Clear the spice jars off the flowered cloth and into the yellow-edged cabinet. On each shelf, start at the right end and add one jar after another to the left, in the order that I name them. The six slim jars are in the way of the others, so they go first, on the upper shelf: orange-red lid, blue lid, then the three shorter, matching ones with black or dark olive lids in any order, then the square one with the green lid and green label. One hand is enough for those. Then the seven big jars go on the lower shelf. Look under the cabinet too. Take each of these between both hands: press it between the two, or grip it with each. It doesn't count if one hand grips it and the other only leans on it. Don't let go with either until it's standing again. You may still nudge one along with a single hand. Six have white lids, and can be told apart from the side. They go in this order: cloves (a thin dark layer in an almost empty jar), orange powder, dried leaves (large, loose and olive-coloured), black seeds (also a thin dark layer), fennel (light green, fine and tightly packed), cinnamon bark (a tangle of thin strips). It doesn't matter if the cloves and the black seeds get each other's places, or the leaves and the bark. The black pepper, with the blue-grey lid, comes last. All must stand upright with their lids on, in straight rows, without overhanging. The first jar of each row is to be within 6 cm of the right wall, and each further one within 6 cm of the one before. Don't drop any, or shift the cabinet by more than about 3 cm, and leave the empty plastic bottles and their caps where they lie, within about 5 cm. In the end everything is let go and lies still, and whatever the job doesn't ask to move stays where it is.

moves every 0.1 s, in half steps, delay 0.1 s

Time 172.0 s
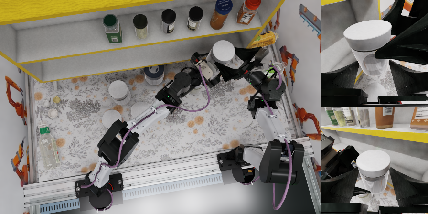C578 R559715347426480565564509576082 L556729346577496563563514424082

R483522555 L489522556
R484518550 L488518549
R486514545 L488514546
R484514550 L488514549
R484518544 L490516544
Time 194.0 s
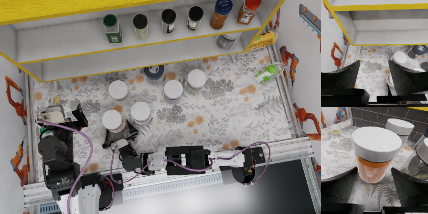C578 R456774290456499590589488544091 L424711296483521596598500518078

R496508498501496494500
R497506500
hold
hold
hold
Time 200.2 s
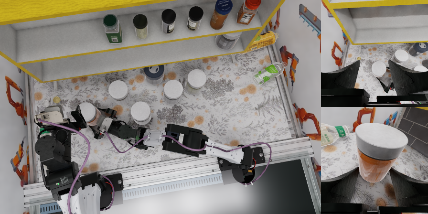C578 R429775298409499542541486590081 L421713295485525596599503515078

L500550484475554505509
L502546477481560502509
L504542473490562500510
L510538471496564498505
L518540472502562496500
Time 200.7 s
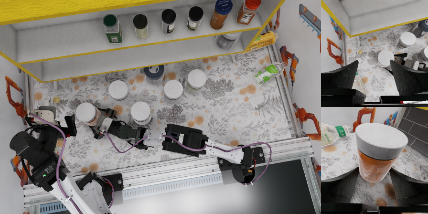C578 R429775298409499541541486590081 L413724291504541591600506493089

L523540471506556492500
L530542473511550488500
L534542475516544484500
L538548480519540482500
L541558484519536476500
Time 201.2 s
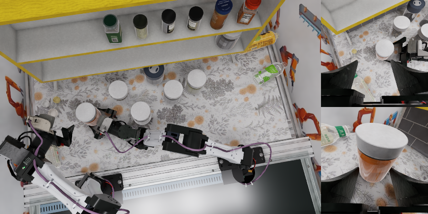C578 R429775298409499541541486590081 L412735287528542587594504467091

L545570492520532471500
L546572496519526469500
L541560500519520469500
L534538501518512475500
L530526502515508475500
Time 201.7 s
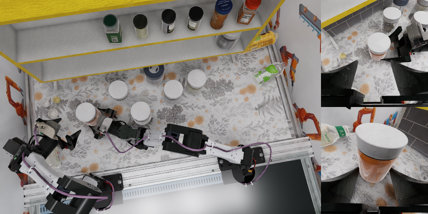C578 R429775298409499541541486590081 L415750286547533582587500450091

L530518502512506474500
L528518503510504474500
L530516502507502471500
L530510499506500472500
L527508501506500472500
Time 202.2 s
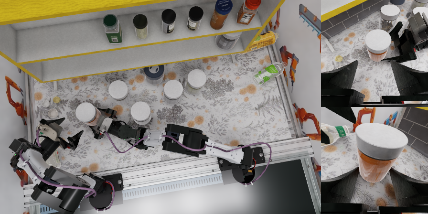C578 R429775298409499541541486590081 L415756287552528581584500446091

L527510501504500473500
L525512502504500473500
L524508501504500476500
L523502499504498476500
L522496498502496477500
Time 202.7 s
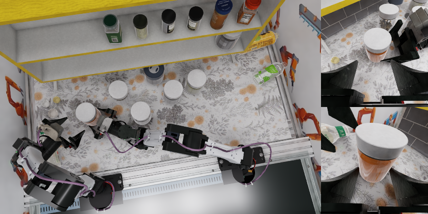C578 R429775298409499541541486590081 L416759288554525580583499444091

L522494498502496477500
L523494497501496476500
L523492497501496476500
L520494496499496477500
L515494496499498483500
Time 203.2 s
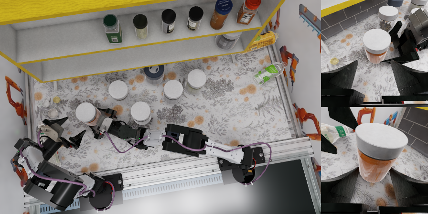C578 R429775298409499541541486590081 L417759288554522581583498445091

L512494495497498487500
L507496496498500491500
L503498497
hold
hold
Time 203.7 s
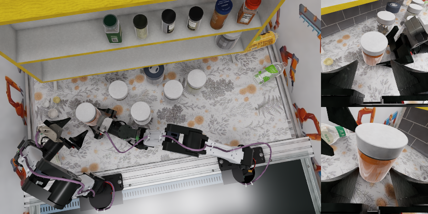C578 R429775298409499541541486590081 L419758288555518581583490445091

L496500501
L496500501
L496500501
L496500501
L496500501
L496500501
L496500501
L496500501
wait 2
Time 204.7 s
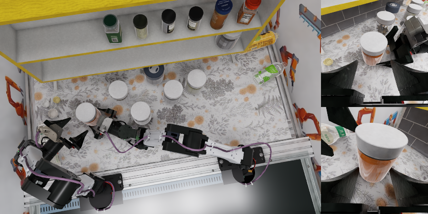C578 R429775298409499541541486590081 L419758288556518581583491445091

hold
hold
hold
R498496501499500498514
R498490501499500498509
R498490501500500500507 L505504506
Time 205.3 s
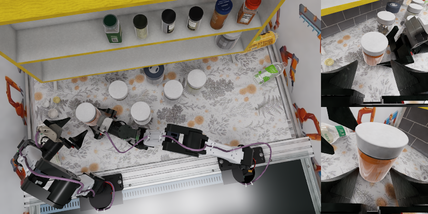C578 R429777298409501541541486590086 L419758288556518581583492445091

R494474505 L510506512
R494476505 L512508518
R494476505 L515506519
R494478508 L511506522
R494478508 L507506525504496505500
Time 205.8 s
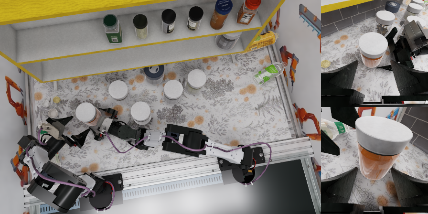C578 R430778298409502541541486590090 L422759290556519580582489444091

R494478508 L506506526504496505500
R494478508 L503502529505496506500
R494480508 L497498528507496505500
R494480508 L498496525508498506500
R494480508 L498492525506498508500
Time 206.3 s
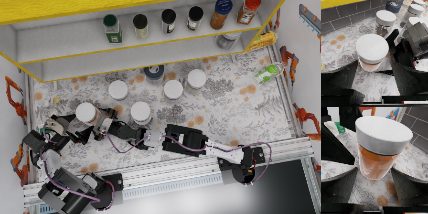C578 R430778298409502541541486590090 L425762293556519580583486445091

R492480506 L502492524508498509500
R492480506 L505492522508498509500
R494480505 L504494520508496509500
R497480505 L502490522509496511500
R497480505502502506500 L502490522509496511500
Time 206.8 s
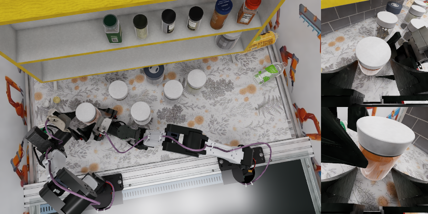C578 R429778297409503541540485591090 L426762296557519580582485445091

R497482503501502507500 L498488517509498511500
R497482503 L497488513510498510500
R500486503 L496488508510498510500
R500488503 L497490505510498510500
R500488503 L498494504508498509500
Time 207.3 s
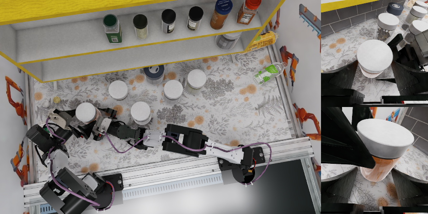C578 R429777297409502541540485591090 L426762298556518581583486445091

R500488503 L500494503508498509500
R498490501 L498492504508498509500
R500494500 L497490505508498509500
L495492504506500508500
L497498503
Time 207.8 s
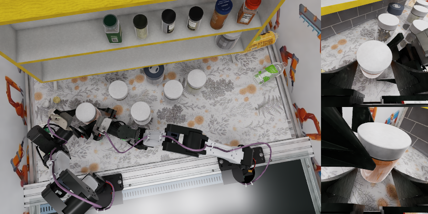C578 R428776297409500541540486590090 L427761298555518581583490446091

hold
hold
hold
R501502502499500498477 L498500501500500500476
R501502502499500498477 L498500501500500500476
R500502500500500497485 L498500501500500500484
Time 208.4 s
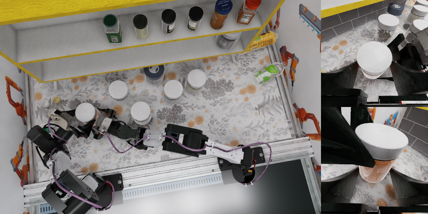C578 R429775298409500541541486590081 L426761299555518582583491446083

R499502498500498497486 L498502501500500500485
R499502498500498497486 L498500501500500500485
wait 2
R500480497500500500490 L500480500
R502456499 L502458499
R511426491 L509426492
R521398488 L518396488
R536376481 L533374478505502496490
R547372475503502500490 L544370469506502495490
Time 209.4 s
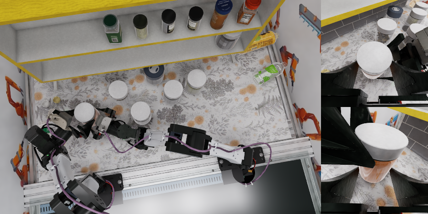C578 R429768296408500540539487591082 L427753297553520582585491447083

R557372469 L555368463506500495490
R563368466503502503490 L562364462508502494490
R572364474 L570360469509502492490
R574364480501502504490 L573360476510502490490
R583370504501500507490 L581366501513502487490
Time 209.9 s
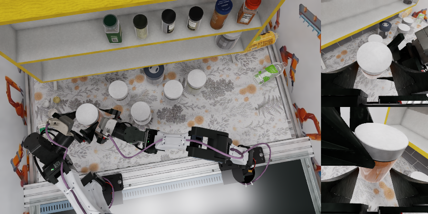C578 R439747291408501539538485591082 L437732291552517584585492449083

R587376524501500507490 L585372521515502487490
R581396542500498510490 L580392543517500486490
R570410551502496512490 L570404554519498485490
R563418552503494516490 L561414556521498485490
R566428555503494516490 L564420556524498483490
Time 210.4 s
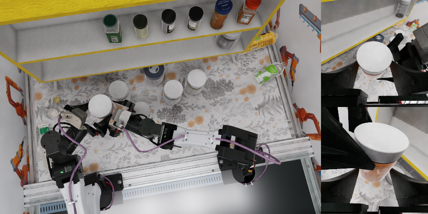C578 R454734297409505540539484591081 L452719297553512584585492448083

R570430554505494519490 L570422557529500482490
R572426550505494522490 L570422554530498480490
R575424547506494523490 L575422550536500481490
R578424545507494525490 L578422547539498478490
R580426541507492525490 L580422543542500479490
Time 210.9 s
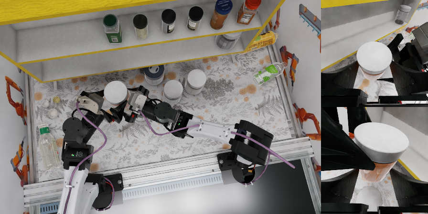C578 R468734309408507539538484591081 L465719309552508585586490449083

R582426536509492526490 L581422539545498476490
R583422532510492528490 L582420534548498476490
R581420526511492530490 L581418526549500475490
R582418521511490530490 L582416521552500475490
R584416517513490528490 L584416517554500474490
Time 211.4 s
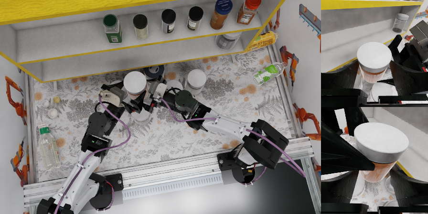C578 R484736318408509539537486592081 L482721318549498587586489451082

R576416510513488528490 L576416510551500474490
R576416505513488528490 L578414506543500477490
R577414502514488527490 L578414503534500482490
R584414501514488527490 L585414505528500487490
R588414506516490526490 L590412509525502490490
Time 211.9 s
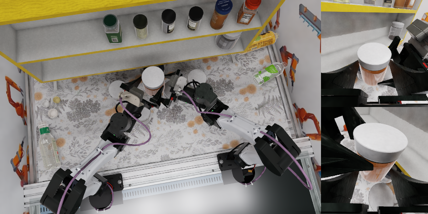C578 R500736323407508536535488593081 L497721323546486587587490452082

R589422505515490524490 L591422510520502489490
R588432506514492520490 L591432510517502489490
R587442509512492518490 L591440516512502490490
R584448511513494515490 L588446519511504491490
R576454510511494514490 L582452518509504492490
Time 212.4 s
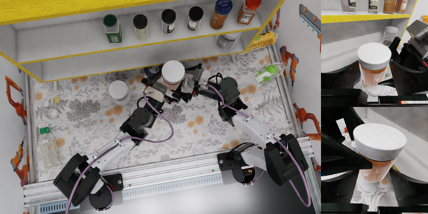C578 R518732327406503534534489594081 L515717327546484588588492453082

R557456503512496511490 L561456512509504492490
R547460503512496511490 L550460511509506492490
R539464504512498511490 L544464510508506494490
R539466507510500510490 L544466513508508494490
R534472506509500508490 L539472512506506495490
